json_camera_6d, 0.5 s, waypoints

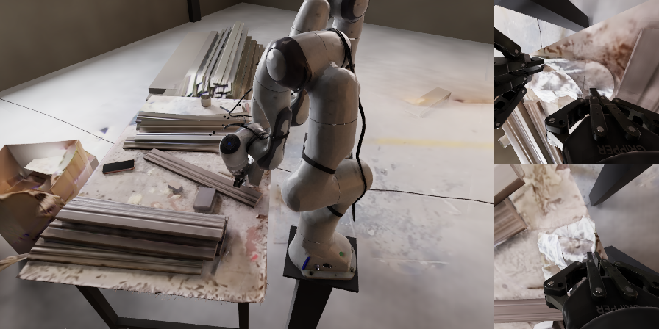R 72 -11 1289, 5 71 70, 85 34 -40, 8. L -13 62 1260, 13 37 92, -33 89 -31, 0. Camera 901, 0 -75 -66
{"right": {"position": [0.072, -0.011, 1.289], "rotation": [0.521, -0.618, 0.589, 0.852, 0.339, -0.398], "gripper": 0.008}, "left": {"position": [-0.013, 0.062, 1.260], "rotation": [0.934, 0.268, -0.237, -0.335, 0.890, -0.309], "gripper": 0.000}}

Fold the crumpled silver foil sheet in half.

{"right": {"position": [0.076, 0.011, 1.299], "rotation": [0.553, -0.568, 0.609, 0.833, 0.366, -0.416], "gripper": 0.000}, "left": {"position": [-0.016, 0.072, 1.270], "rotation": [0.927, 0.278, -0.251, -0.348, 0.886, -0.306], "gripper": 0.000}}
